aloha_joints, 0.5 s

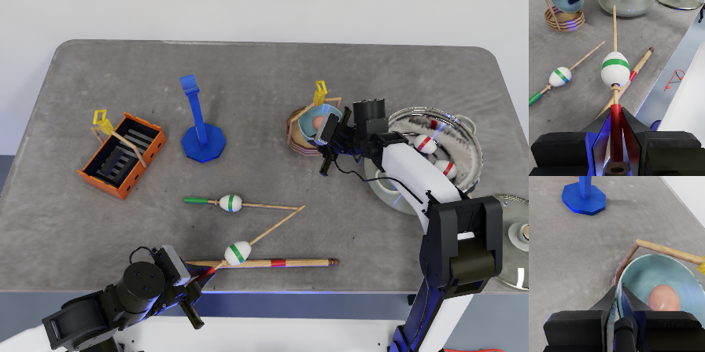R joints 11 111 79 -17 -31 -50, 475 -127 96, 43 60 -68, 89 -39 23, 5. L joints -57 37 26 -26 -3 -1, 147 97 127, 46 -63 -63, -81 -59 1, 12. Camera -6 -1 852, 45 -1 -89, 1 -100 2
[-1.003, 0.648, 0.453, -0.453, -0.056, -0.015, 0.14, 0.190, 1.934, 1.386, -0.300, -0.541, -0.876, 0.05]

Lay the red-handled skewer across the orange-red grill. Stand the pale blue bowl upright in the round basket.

[-1.001, 0.642, 0.458, -0.445, -0.066, -0.012, 0.00, 0.214, 2.036, 1.450, -0.230, -0.503, -0.849, 0.00]
